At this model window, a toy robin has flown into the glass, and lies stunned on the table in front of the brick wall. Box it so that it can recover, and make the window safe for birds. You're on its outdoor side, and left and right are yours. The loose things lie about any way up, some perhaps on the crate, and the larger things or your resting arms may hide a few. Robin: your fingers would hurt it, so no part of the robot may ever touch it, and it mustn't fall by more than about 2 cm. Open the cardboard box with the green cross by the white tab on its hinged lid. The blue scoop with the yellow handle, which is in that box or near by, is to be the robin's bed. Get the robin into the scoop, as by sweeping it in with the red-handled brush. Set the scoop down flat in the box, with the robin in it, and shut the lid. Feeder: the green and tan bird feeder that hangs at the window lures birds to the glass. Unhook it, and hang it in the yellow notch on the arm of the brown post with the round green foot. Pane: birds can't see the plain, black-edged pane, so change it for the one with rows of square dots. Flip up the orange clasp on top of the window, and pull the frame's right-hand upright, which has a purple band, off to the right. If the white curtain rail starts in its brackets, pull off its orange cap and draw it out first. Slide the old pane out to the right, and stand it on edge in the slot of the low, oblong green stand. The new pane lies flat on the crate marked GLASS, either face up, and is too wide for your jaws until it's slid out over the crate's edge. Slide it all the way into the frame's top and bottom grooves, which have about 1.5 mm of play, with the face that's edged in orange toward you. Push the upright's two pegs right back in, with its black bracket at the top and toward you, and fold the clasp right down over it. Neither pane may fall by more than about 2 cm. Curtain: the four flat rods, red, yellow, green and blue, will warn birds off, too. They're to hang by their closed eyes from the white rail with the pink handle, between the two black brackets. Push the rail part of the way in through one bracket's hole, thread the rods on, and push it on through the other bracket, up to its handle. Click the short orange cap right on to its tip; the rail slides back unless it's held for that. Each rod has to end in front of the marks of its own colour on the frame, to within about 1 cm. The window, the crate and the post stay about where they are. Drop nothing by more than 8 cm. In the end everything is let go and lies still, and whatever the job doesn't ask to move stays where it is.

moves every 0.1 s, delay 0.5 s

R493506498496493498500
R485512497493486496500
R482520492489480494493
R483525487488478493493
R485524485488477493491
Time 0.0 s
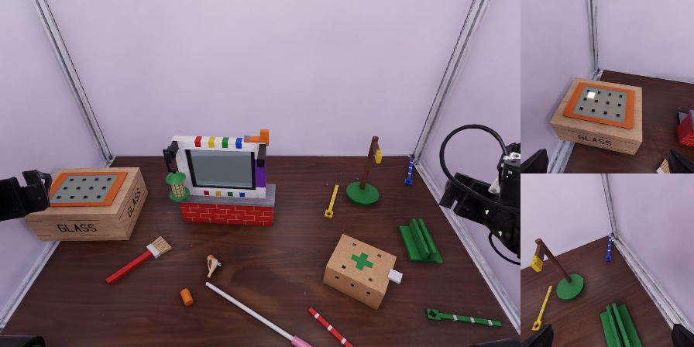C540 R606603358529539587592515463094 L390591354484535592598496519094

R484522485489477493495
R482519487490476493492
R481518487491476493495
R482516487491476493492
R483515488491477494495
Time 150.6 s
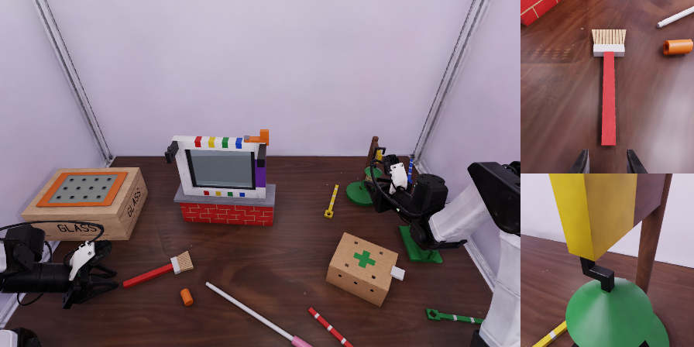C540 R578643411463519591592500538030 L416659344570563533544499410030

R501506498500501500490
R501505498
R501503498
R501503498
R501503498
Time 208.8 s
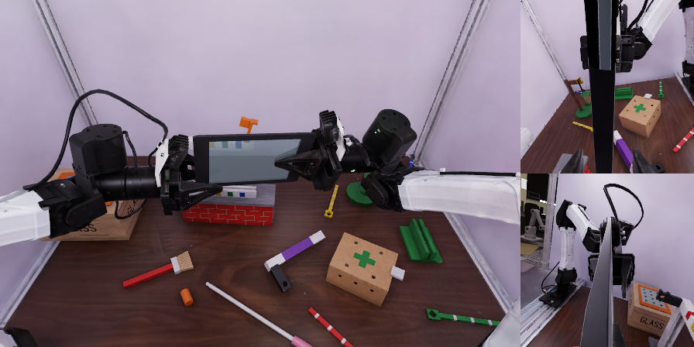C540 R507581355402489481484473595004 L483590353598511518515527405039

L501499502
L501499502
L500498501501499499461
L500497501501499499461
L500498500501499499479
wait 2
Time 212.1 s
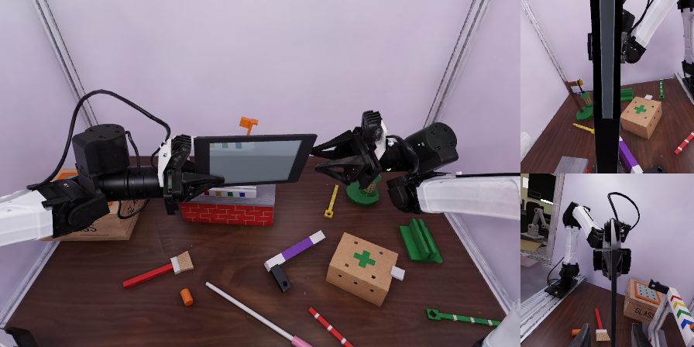C540 R524584357402490482486473595033 L482589352598511517514528405004

R498536490495511486500 L471553498494498515497
R500542489495511483500 L477556501497498518497
R501544491494510484500 L484552501497499517497
R501542492495509481505 L498546505498498517497
R500537494497509478505 L510540511499497517497
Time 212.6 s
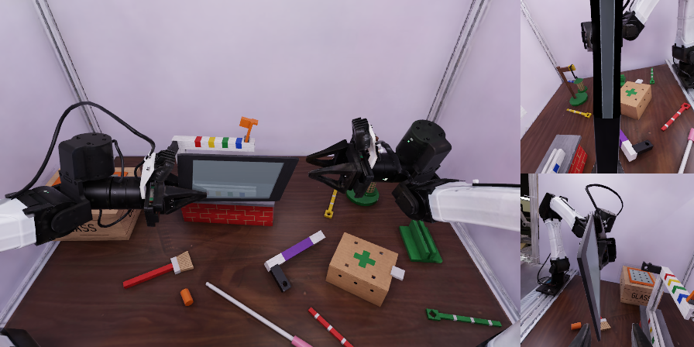C540 R522588357400494496497480598033 L472599350596520517512525404004

R499534495499507476505 L524540513496496516497
R499525496501504476500 L535535511495497514497
R499520497501502479500 L534527510495496511497
R501521495501500479500 L535521507495496508497
R502522494500499479500 L533516506495496505497
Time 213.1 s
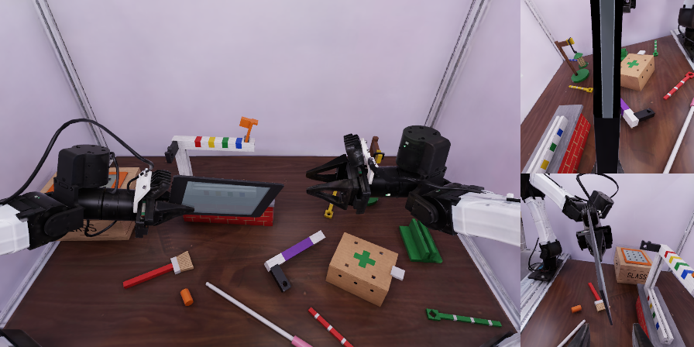C540 R521594354401508507506482598036 L468609352593532521511531405004

R502520494500498480500 L533511505496497503497
R501521494499496480500 L529508502496498501497
R501523493498495480500 L524506502497499501497
R501522493498495482500 L519504501
R502514491499495485500 L513502502
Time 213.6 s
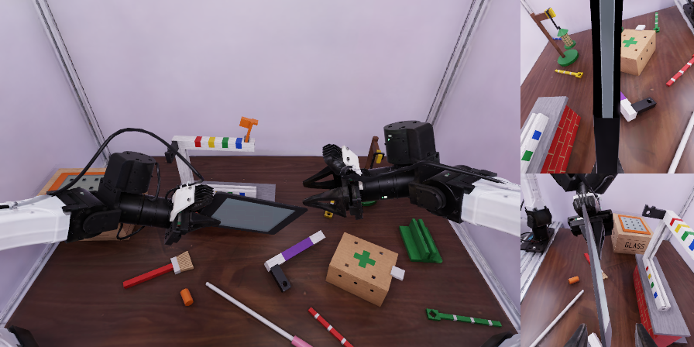C540 R521600353407533514507478597039 L481620353586546519506528404004

R502508490500495489500 L508502503
R501501490501494491500 L505502503
R500502492500495494500 L505502503
R499501494500495496500 L505502503
R498501494500496498500 L505502503
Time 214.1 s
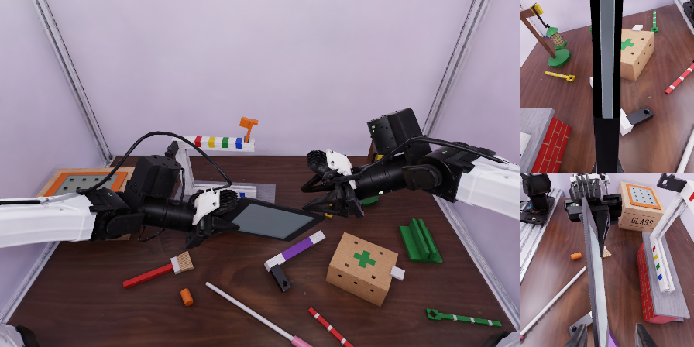C540 R521603352415551513501477597039 L489623352586548517505526404004

R497498495500496499500 L504502502
R496496495501496500500 L503502501
R496496496501496500500
R497498496500496500500
R497499496499496500500
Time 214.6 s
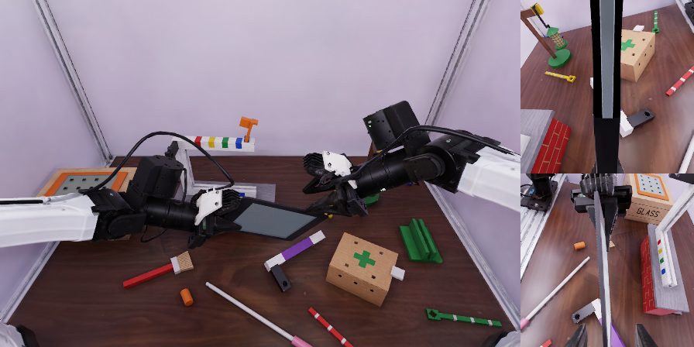C540 R521602350418557512497475597039 L490623352586548518506526404004

R497499497499496500500
R497500497499496500500
R497501497499496500500
R497502497499497500500
R498501496499497501500
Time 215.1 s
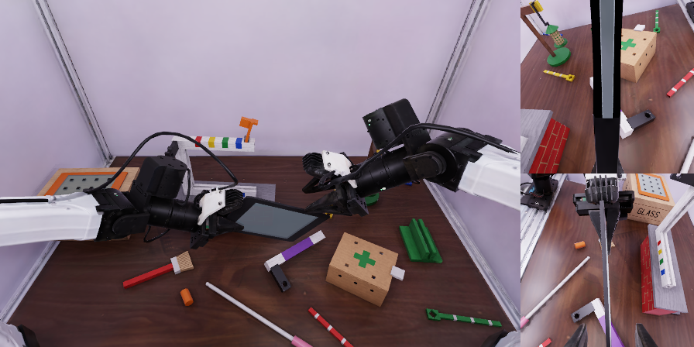C540 R521601350419557513496473596039 L490623353585549518506525403004

R498499496
R498498496
R499499497
hold
hold
